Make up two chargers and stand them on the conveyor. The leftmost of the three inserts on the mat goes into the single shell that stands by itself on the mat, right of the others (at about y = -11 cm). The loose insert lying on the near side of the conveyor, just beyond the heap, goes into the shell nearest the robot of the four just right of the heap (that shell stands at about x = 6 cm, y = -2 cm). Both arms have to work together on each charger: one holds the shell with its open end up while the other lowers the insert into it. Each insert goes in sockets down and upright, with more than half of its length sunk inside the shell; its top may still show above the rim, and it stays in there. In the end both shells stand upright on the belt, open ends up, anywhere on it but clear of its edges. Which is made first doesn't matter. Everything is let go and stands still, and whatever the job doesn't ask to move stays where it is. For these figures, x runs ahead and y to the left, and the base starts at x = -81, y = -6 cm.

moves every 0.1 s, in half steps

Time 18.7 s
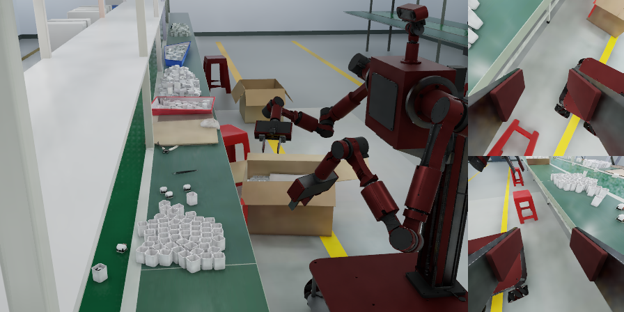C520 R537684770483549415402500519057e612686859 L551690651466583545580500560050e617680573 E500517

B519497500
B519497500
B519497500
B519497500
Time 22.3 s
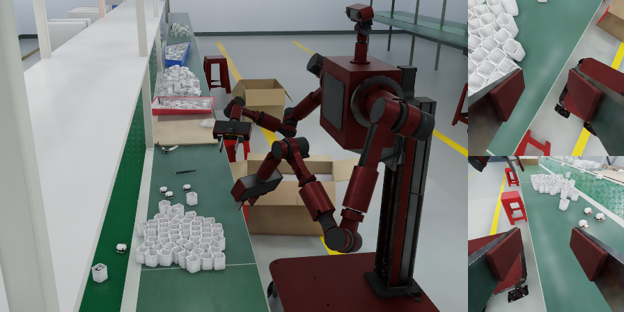C520 R492684770483549415402500519057e567686860 L506690651466583545580500560050e572680574 E500517

B519497500
B519497500
B519497500
B519497500
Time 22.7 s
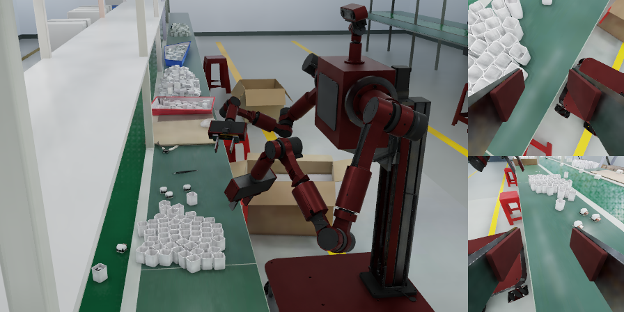C520 R487684770483549415402500519056e562686860 L501690651466583545580500560050e567680574 E500517

B519497500
B519497500
B519497500
B519497500
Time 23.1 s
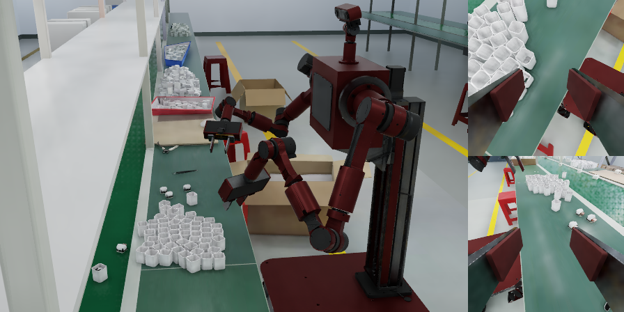C520 R482684770483549415402500519056e557686860 L496690651466583545580500560050e562680573 E500517

B519497500
B519497500
B519496500
B519496500
